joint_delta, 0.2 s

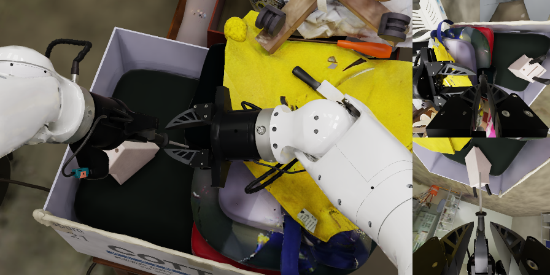R joints 7 -79 -48 -57 -92 28 -45, 505 116 469, -5 88 -47, -95 -19 -25, 32. L joints -50 -77 89 -99 -1 -24 17, 500 151 475, 32 -42 -85, -5 89 -46, 15. Camera 174 -26 1258, 40 10 -91, 25 -97 0

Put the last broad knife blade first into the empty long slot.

R535547491466498504479501 L496502502495504503502485
